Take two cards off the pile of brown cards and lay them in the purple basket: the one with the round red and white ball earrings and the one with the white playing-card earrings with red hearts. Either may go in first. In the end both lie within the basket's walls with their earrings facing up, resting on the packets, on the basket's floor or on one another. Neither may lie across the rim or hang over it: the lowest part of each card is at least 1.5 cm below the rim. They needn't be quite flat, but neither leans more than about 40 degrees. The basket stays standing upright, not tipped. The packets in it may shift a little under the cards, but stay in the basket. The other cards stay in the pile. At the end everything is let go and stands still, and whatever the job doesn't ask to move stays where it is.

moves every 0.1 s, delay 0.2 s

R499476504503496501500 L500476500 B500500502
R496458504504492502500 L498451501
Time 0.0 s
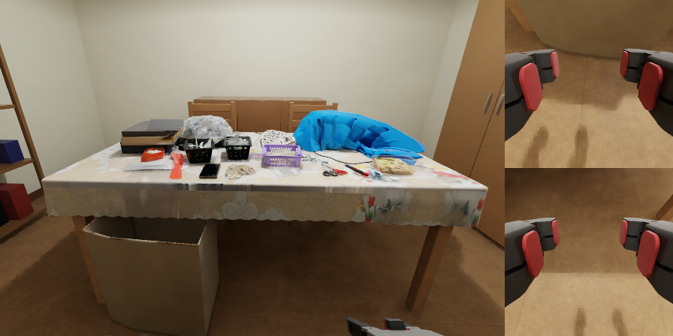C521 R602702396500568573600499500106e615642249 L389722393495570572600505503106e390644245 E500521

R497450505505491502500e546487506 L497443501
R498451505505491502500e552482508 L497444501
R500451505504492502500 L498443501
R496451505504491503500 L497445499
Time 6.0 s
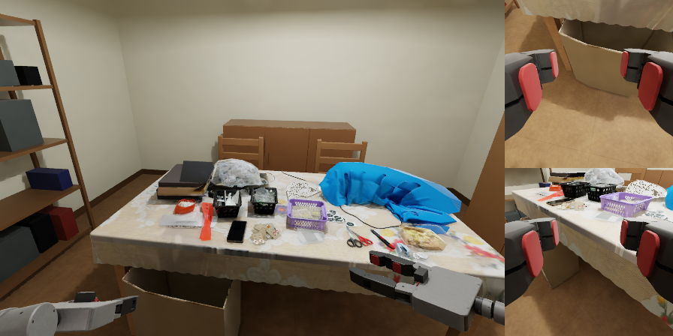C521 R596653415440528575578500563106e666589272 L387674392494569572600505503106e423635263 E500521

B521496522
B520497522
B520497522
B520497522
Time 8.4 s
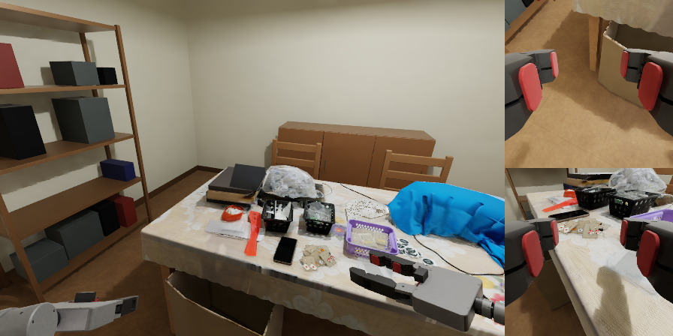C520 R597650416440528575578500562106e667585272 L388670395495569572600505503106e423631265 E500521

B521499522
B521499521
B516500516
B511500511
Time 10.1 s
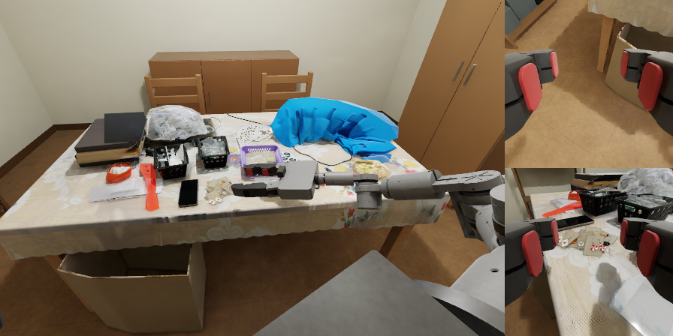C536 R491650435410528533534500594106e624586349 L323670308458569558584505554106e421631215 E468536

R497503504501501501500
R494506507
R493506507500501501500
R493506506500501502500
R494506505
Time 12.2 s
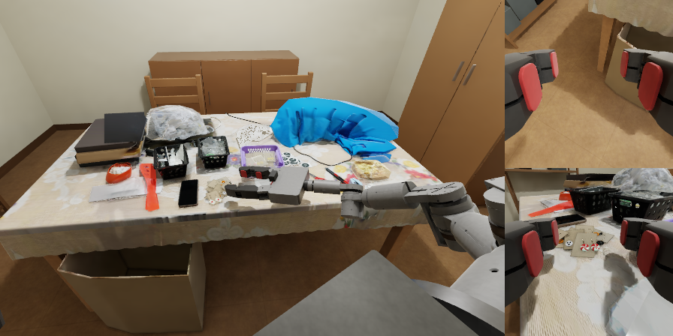C536 R484658444410523538539500592106e612596351 L323670308458569558584505554106e421631215 E468536

R498501502500500501500
R498501502
R498501501
R499501501
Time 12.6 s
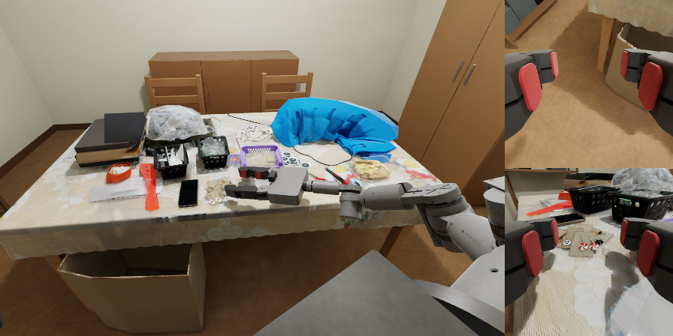C536 R483658445410522538539500592106e610597351 L323670308458569558584505554106e421631215 E468536

hold
hold
hold
hold
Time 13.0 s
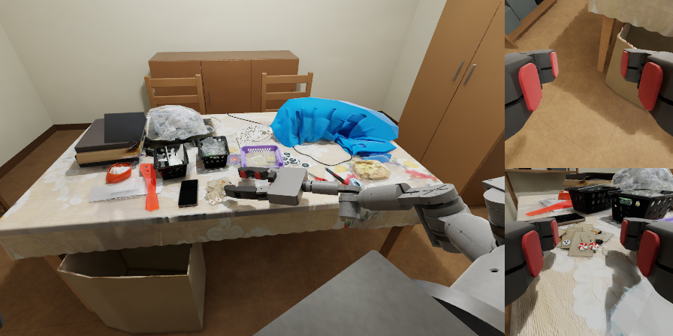C536 R483659445410522538539500592106e609597351 L323670308458569558584505554106e421631215 E468536

R499501500
R498502500
R498502500500501500500
R498502501
R498503500
R499502500
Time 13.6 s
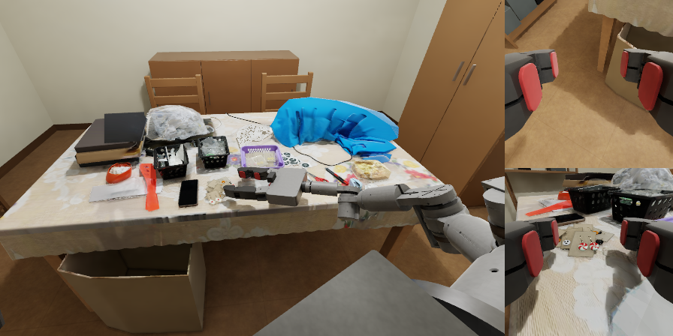C536 R482659444410522538539501592106e609598351 L323670308458569558584505554106e421631215 E468536

R499502501
R498502501
R498503500
R499503500
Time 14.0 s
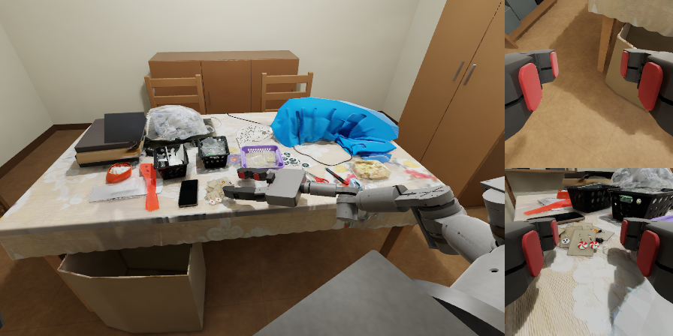C536 R482661445410522538539500592106e607599351 L323670308458569558584505554106e421631215 E468536

R499503500
hold
R499501499
R499502500
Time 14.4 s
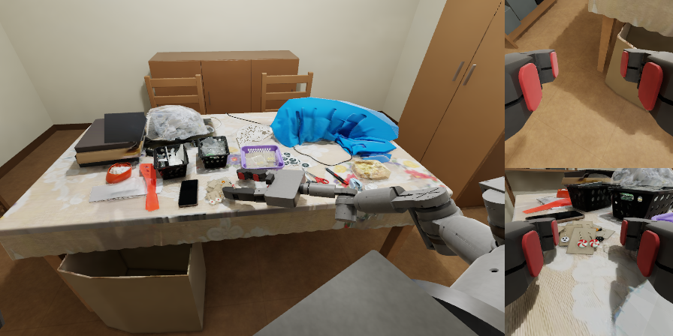C536 R481662445410522538539500592106e606600351 L323670308458569558584505554106e421631215 E468536

R500503500
R500503500
R500502500
R500502500
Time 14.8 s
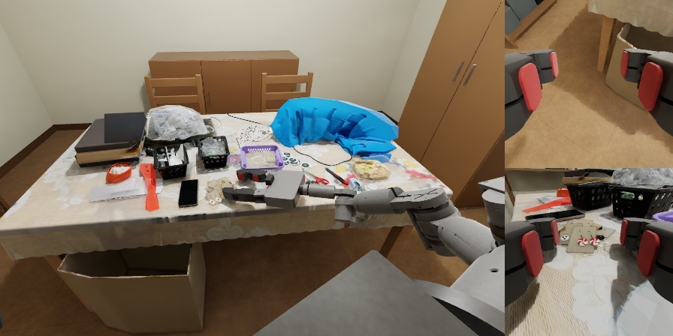C536 R481663445410522539539500592106e605600351 L323670308458569558584505554106e421631215 E468536

R500503500
R499502499
R499502499
R500503500
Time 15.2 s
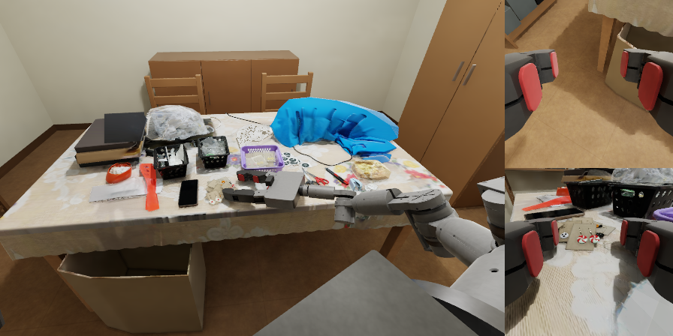C536 R481664445410522538539500592106e604601351 L323670308458569558584505554106e421631215 E468536

hold
R500501500
R500502500
R500502500
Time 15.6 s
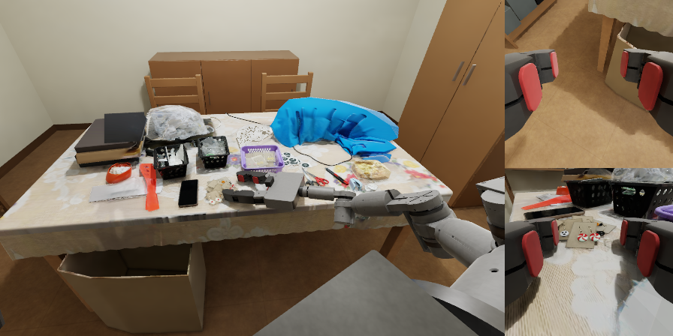C536 R481665445410522538539500592106e603602351 L323670308458569558584505554106e421631215 E468536

hold
hold
hold
hold
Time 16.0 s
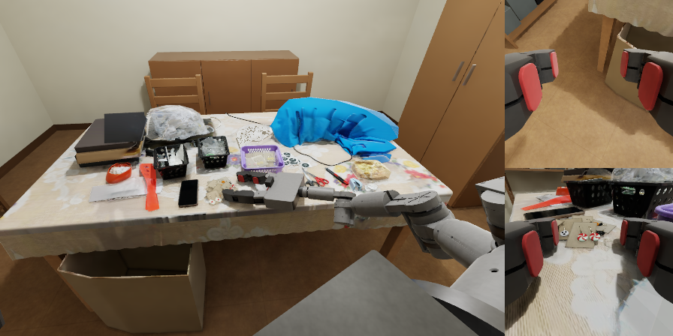C536 R481665445410522538540501592106e602602351 L323670308458569558584505554106e421631215 E468536

R497500497
R493500494
R492500492500500500460
R494500491500500500460
R495500494500500500460
R497500499500500500460
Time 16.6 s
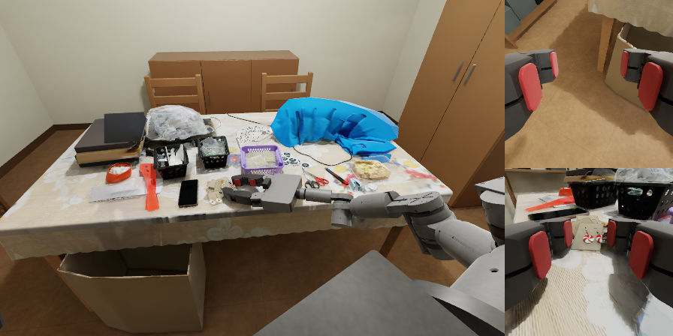C536 R477665442410521538539501592062e603602350 L323670308458569558584505554106e421631215 E468536

R496500501500500500460
R495499502500500500478
R495498502500500500488
R494498502500500500489
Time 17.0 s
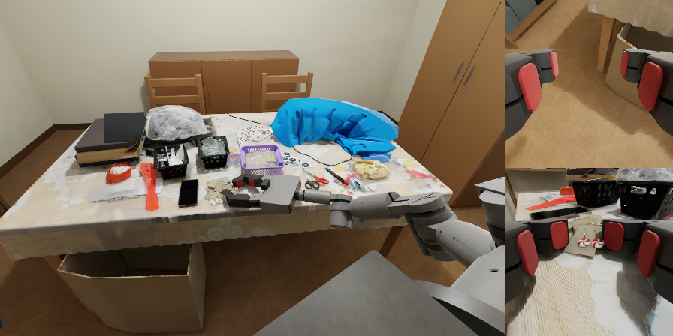C536 R477666442410521538539502592021e604602350 L323670308458569558584505554106e421631215 E468536

R496494502500500500489
R497491501
R500479501
R503468501
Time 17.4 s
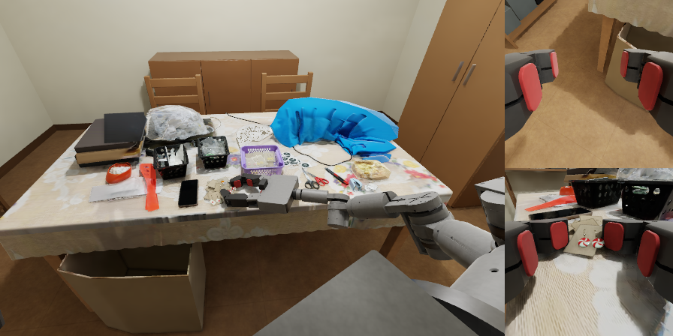C536 R474665442410522538539501592021e605601351 L323670308458569558584505554106e421631215 E468536

R510474504498507498490
R517483508497513497490
R519491509496513498490e526521472
R514496507497510498490e512531470
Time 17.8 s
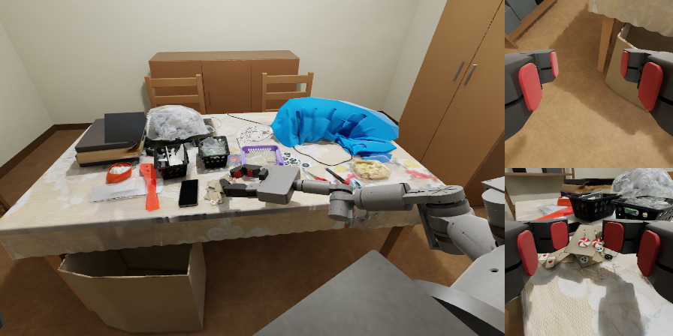C536 R477652444414523546547501588022e614600348 L323670308458569558584505554106e421631215 E468536

R514501506497510497490
R511500503498508498490
R510499502498508498490
R512497506497510498490
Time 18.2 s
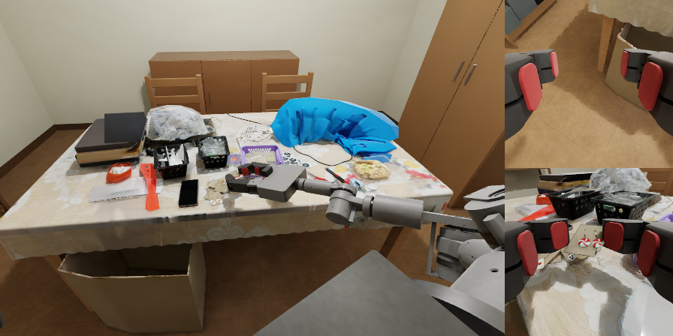C536 R483651447422528557560503580022e618611336 L323670308458569558584505554106e421631215 E468536

R513501505497510498490
R510499505497508499490e492512489
R510499505497508498490e494506495
R513496506498509497490
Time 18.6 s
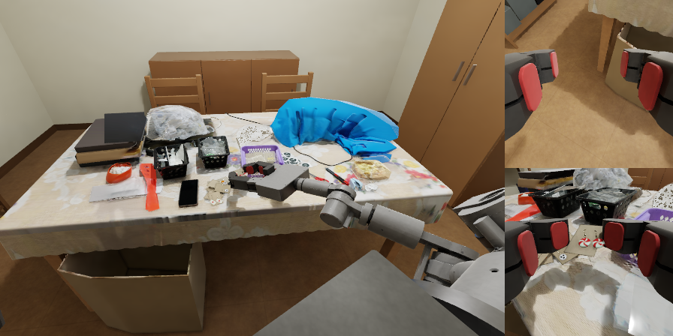C536 R488651449431532565570506571022e613621328 L323670308458569559584505554106e421631215 E468536

R513496506498510498490
R511498506498509499490
R510498505498508498490
R512497505497509498490e485504500
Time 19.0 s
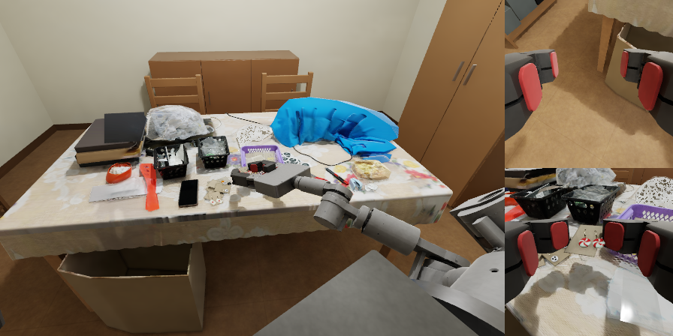C536 R492649451441536573579505561022e607625326 L323670308458569558584505554106e421631215 E468536

R513498505497510498490
R510495505498508498490
R510497505498508498490
R511497506498509499490
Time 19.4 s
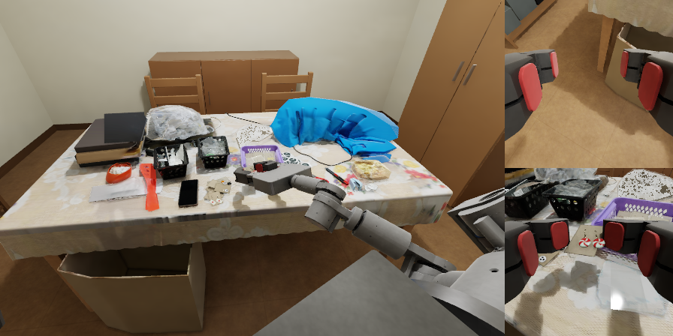C536 R498649453452541578586505550022e600627325 L323670308458569558584505554106e421631215 E468536

R512497506498510499490
R510496505498509498490
R508496504498507498490
R508497504498507499490
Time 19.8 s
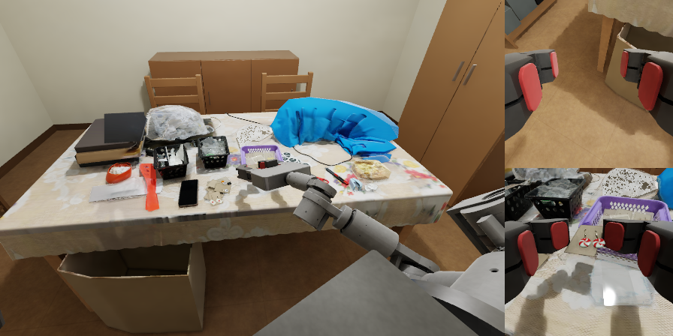C536 R503648456464544582592504538022e592628326 L323670308458569558584505554106e421631215 E468536

R508497504498506499490
R507497504499505499490
R506498503499505499490
R505498502499505499490
